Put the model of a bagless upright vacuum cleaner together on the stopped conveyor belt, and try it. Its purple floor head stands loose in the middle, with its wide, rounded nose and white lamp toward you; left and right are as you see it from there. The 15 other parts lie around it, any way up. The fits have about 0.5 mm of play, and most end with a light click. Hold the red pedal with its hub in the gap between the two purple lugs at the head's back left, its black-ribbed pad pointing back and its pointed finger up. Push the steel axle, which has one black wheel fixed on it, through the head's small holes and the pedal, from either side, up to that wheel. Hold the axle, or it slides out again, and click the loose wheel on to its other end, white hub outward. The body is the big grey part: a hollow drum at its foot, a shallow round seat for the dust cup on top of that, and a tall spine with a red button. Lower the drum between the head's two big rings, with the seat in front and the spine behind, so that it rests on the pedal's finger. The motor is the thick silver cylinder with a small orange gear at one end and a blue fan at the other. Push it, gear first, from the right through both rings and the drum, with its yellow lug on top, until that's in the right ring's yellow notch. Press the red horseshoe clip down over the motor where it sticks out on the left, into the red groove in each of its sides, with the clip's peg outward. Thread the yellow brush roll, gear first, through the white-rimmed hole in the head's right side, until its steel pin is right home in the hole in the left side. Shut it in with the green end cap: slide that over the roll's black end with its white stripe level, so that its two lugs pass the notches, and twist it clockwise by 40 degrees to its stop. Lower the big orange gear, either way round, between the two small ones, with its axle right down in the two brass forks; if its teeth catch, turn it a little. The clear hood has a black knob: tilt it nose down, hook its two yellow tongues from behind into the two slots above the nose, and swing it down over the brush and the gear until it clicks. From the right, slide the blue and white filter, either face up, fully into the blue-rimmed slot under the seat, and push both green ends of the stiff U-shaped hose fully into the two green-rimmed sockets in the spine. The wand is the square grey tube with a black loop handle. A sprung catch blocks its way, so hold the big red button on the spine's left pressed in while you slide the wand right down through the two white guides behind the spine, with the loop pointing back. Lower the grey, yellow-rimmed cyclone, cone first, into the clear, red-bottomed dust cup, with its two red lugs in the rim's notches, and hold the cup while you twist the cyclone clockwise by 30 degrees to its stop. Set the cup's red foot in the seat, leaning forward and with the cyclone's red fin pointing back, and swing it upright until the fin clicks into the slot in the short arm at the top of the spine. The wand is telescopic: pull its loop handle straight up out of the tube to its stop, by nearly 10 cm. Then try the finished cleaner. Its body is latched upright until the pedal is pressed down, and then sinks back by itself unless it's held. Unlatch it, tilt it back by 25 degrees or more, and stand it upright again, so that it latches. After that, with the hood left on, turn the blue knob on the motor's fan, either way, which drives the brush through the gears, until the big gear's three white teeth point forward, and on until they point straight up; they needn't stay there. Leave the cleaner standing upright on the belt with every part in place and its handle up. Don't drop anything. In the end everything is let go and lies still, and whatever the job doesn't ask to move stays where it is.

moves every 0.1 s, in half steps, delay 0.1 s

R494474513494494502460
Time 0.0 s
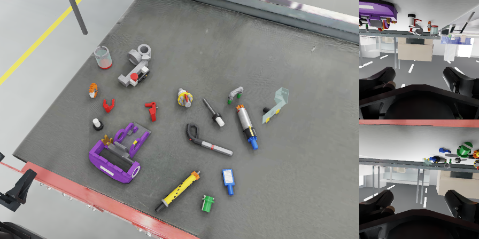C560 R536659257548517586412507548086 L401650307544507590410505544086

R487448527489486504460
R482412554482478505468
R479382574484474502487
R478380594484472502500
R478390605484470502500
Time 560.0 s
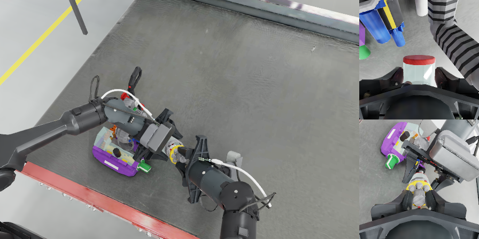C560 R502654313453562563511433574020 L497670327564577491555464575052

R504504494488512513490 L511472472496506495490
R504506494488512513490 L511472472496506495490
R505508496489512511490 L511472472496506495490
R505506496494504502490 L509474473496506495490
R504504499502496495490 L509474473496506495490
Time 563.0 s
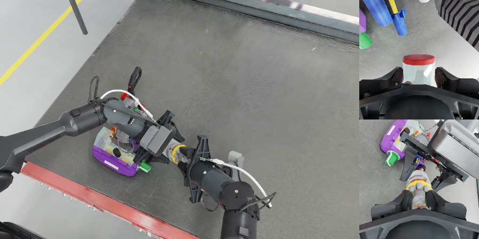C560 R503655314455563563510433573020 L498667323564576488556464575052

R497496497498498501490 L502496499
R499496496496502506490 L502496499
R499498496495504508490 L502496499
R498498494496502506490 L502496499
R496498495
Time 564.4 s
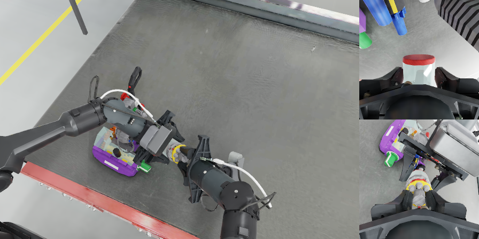C560 R503655314456563564513434574020 L498667323565575488556464575052

R489500500
R488506502
R488508502497498499490
R490508502 L502500495
R491508499 L502502493
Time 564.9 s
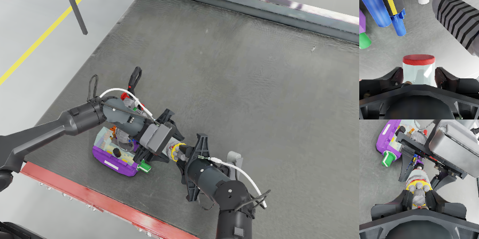C560 R503654315458563565515434574020 L498667324565575488555464576052

R492508497496496500490 L503502490
R492508497496494500490 L503502490
R492508497496496500490 L503502492
R492508497496496500490 L503502492
R492508497496496500490 L503502490
R492508497496496500490 L503502490
R495502491498494501490 L503502490
R497496486501492502490 L503502492
R499494481501490502490 L503502490
R499492479501490504490 L503502492
R496492478500492504490 L502502493
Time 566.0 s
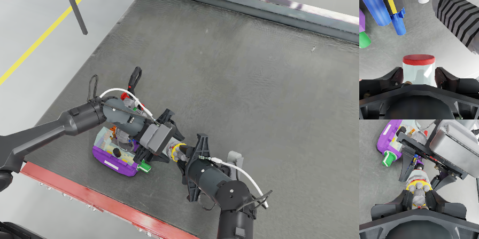C560 R503654314457563565513434574020 L498666324565575488555464576052

R492494479500496504490 L499504496
R492496484 L497506499
R491498486 L496508501
R491498488 L497508503
R491498488 L497506503
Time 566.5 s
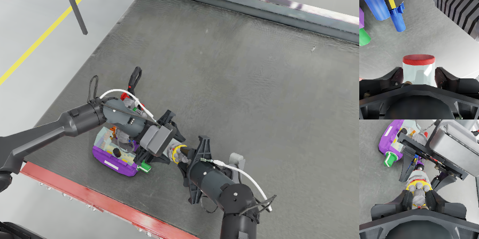C560 R504653313456562565514433573020 L499666323565575488556463574052

R491498488 L497506503
R491498488 L497506503
R491498488 L499504503
R492496490 L500504504
R492496490 L500502504
R492496490 L500502504
R493496492 L500502504
R493496494 L498502505
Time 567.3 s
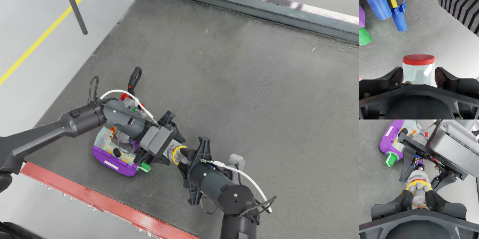C560 R504654313456562565514434573020 L499666322565575487556464574052

R494496496 L498502507
R494498496 L498504507
R495498498 L498504507
R497498497 L498502507
L498502507
L498502507
L498502507
L498502507
L500502506
L500502506
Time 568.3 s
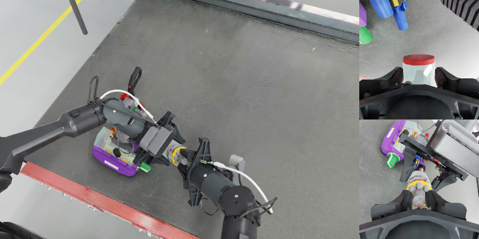C560 R503654312455562564514434574020 L499666322565575486557464574052

L500504504
L498504505
L498504505
L498504505
L500504504
R501498504 L499504503
R503496503 L499504503
R501498504 L499504503
R498500507 L499504503
R497502510 L499504503
R498504511 L499504503
R497508514
R495510515
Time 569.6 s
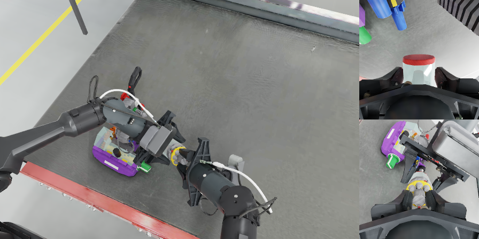C560 R503654312455562564514434574020 L499666322565575487556464574052

R494512517
R494514517 L500500496
R495512515 L502500495
R496510512 L503496492
R497508510 L503496492
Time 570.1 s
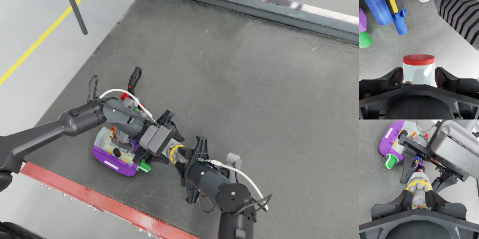C560 R502655314455562564514434574020 L498667323565575487556464575052

R498504507 L502496495
R500502506
R500500506
R500500506
R501500504
R501500504
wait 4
R500504500498498501490 L503494497
R497508499 L504492494499502498490
R496512500496498501490 L505490490
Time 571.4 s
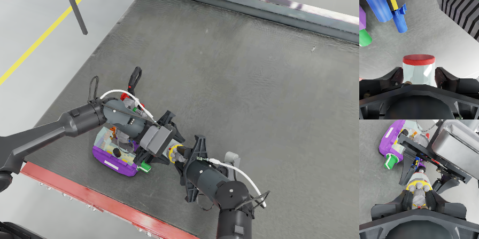C560 R501656315455562564513434574020 L498667323565575487556464575052

R495516498 L508486486497502497490
R492518497494498500490 L509484484496502495490
R492522495494498500490 L512480481495502493490
R492522495492498501490 L513478478495504493490
R493520494494498500490 L516474475495504493490
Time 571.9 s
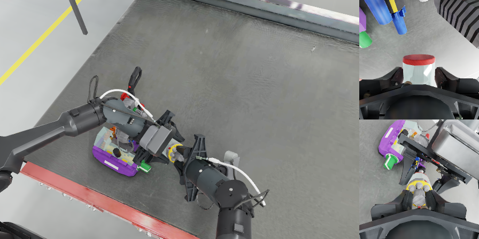C560 R501656315454562564513434574020 L498667323565575488556464574052

R495520493494498500490 L517472472495504491490
R495520493494498500490 L518468469494504489490
R495520493494498500490 L521466466494504489490
R495520493494498500490 L523464464492504490490
R495520493494498500490 L524460461493504488490
R495520493494498500490 L526458460491504488490
R493520494494498500490 L526458460491504488490
R493520494494498500490 L526458460493504488490
R495520493494498500490 L524458461493504488490
R495520493494498500490 L524458461493504488490
R493520494494498500490 L524458461493504488490
R493520494493498503490 L524458461493506488490
R493520494493498503490 L524458461492506490490
R493520494492498501490 L524458461492504490490
R493520494492498501490 L525458458494504489490
R493520492493498503490 L526460460494504489490
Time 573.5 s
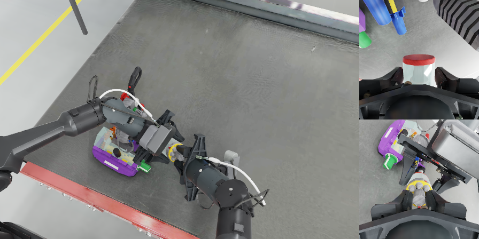C560 R501656315454562564513434574020 L498667323565575488556464575052

R493520492493498503490 L523460459492506490490
R493520492491502505490 L523460459492506490490
R493520492488506509490 L523460459492506490490
R492520490485508512490 L526460460494504489490
R490520491484510515490 L526460460494504489490
R490520491483512517490 L526460460494504489490
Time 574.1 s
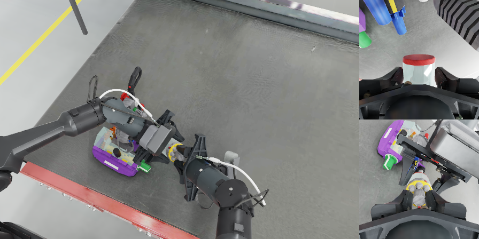C560 R501656315454562564516435574020 L498667323565575488556464575052

R490520491483512517490 L523460459492506490490
R490518491483512517490 L523460459492506490490
R488518492483512517490 L525460458492506490490
R488518492483512517490 L526460460494504489490
R488518492483512517490 L524460461494504489490
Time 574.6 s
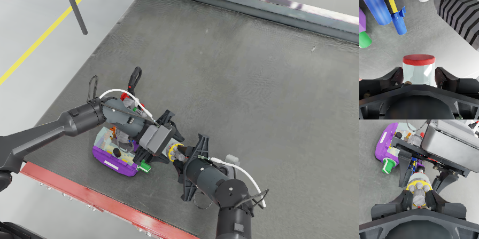C560 R501656315454562564526441576020 L498667323565575488556464575052

R488518492484512519490 L526460460494504489490
R488518492484512519490 L525460458492506490490
R488516492484512519490 L523460459492504490490
R486516492484512519490 L525460458494504489490
R486516490484512519490 L525460458494504489490
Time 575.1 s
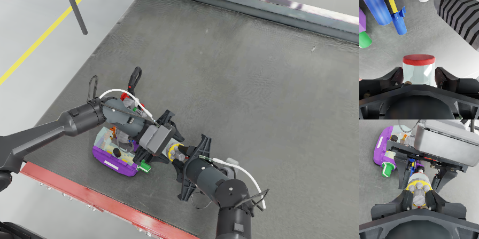C560 R501656315454562564537448577020 L498667323565575488556464575052

R486516490482512520490 L525460458492506490490
R486516490482512520490 L525460458492506490490
R486516490483512522490 L525460458492504490490
R486514492483512522490 L526460460493504488490
R484514491484512519490 L526460460493504488490
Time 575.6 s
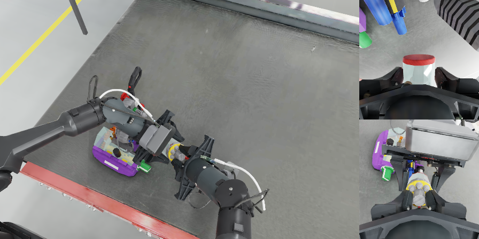C560 R501656315454562564545454577020 L498667323565575488556464575052

R484514491484512519490 L525460458494506489490
R484514491484512521490 L525460458494504489490
R484514491484512521490 L525460458492504490490
R484514491484512521490 L525460458492504490490
R484514491483512522490 L525460458491504488490
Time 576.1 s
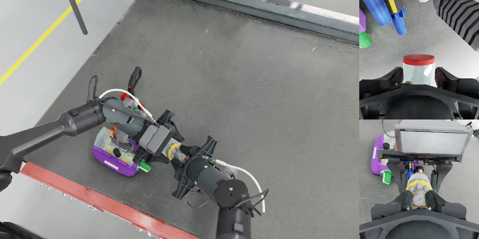C560 R501656316454562564554462575020 L498667323565575488556464575052

R482512492483512522490 L525460458491504488490
R484512491483514522490 L525460458492504490490
R500500500500500500490 L525460458494504489490
L527460460493504488490
L527458460493504488490
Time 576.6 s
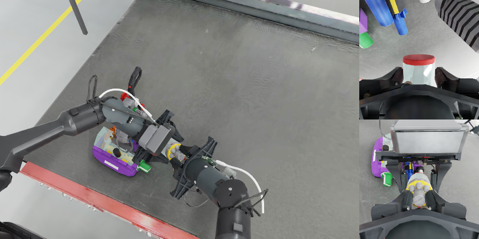C560 R501656316454562564557465574020 L498667323565575487556464575052

L527460458494506489490
R497504497 L525462458492506490490
R497504497 L525462458492506490490
R499498498499502503514 L518472469495504493490
R504490499501504502514 L510484481497502497490
R504492499501504502511 L503494492499500498490
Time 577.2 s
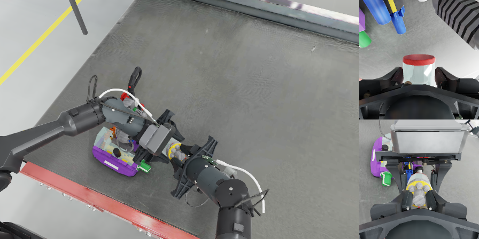C560 R501655316455561565556463574026 L498666323565575488556464575052

R499496496 L496508506501498502490
R505488485 L496506506
R510480477 L497504503
R510480477 L497504503
R513480473 L498506505
R513484473 L497508503
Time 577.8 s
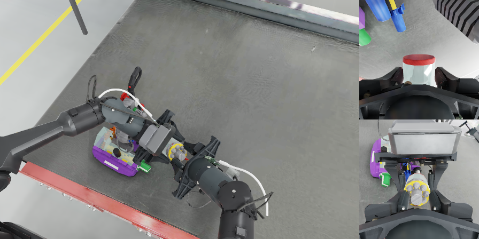C560 R503653315455560566557463573032 L498665323566574488556463575052

R513484473 L497508503
R510486477 L497508503
R510488475 L497508503
R510490475496500501500 L497508503
R510490475 L497508503
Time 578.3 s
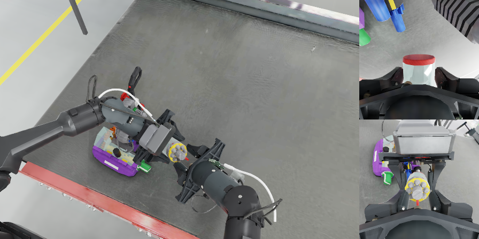C560 R505650312455560565557463574032 L498665323566574488555463575052

R507492474 L497506503
R507492478 L499506503
R504496483 L498506501
R504500488 L498504501
R502502489 L499504503
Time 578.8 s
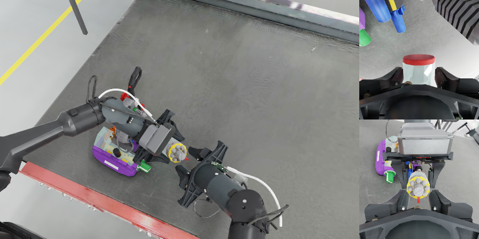C560 R505649310454561565556463574032 L498666323566575488555463575052

R502502489
R503502490
R503502490
R502502495
hold
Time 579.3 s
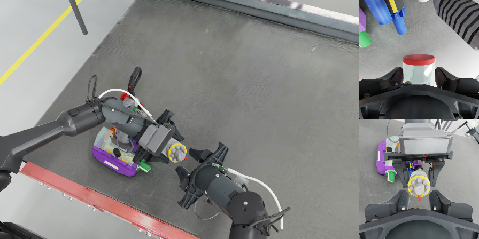C560 R506649309454561565557464574032 L498666323565575488555464575052

hold
hold
R507500495499494492500
R514500491502490482500
R522498485504486471500
R528492485507482461500
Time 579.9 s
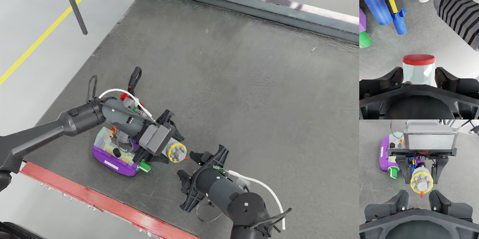C560 R507650306456565562552462577032 L498666323565575488555464575052

R533490485509478456500
R535490485509478456500
R537492486510478453500
R537492486510478453500
R540490487510480453500 L507496502501494497490
